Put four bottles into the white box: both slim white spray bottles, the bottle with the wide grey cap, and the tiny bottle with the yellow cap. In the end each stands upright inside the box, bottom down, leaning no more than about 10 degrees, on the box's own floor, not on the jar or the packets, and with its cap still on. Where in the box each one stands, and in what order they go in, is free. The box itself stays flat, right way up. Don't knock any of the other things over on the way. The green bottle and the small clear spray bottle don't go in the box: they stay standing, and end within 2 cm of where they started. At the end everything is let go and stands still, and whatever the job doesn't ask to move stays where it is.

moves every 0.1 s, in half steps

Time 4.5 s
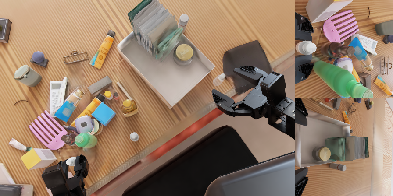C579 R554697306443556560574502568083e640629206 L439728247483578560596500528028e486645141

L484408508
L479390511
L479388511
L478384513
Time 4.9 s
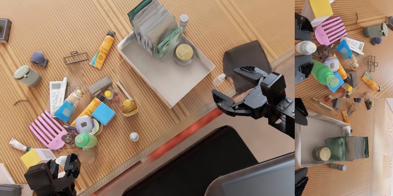C579 R554697306443556560574502568083e640629206 L437707248483579559596499528028e482644141

L476382515
L478406513
L482428511
L489462504
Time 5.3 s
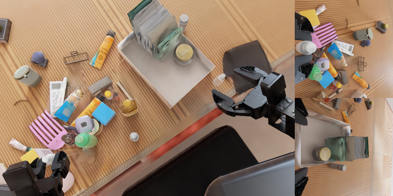C579 R554697306443556560574502568083e640629206 L434691250482579559596500528028e478646145

L494484505
hold
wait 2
L500482503
L500464503
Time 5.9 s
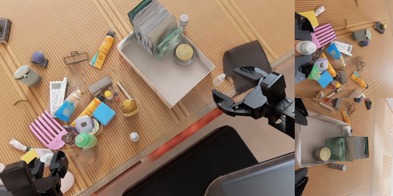C579 R554697306443556560574502568083e640629206 L434688250483579559596500528028e476646147

L504436521503506500490
L513420535503512500490e423484532
L517434553505514504490e406466524
L522454557500514503490e410466532
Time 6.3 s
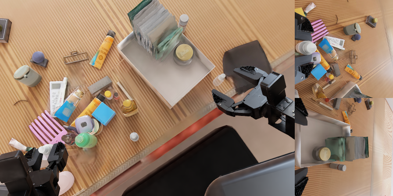C579 R554697306443556560574502568083e640629206 L438677257487578561598500521028e466645153

L529480565500516500490
L532502567500518500490
L532516564500518500490
L534518564500518500490e452472526
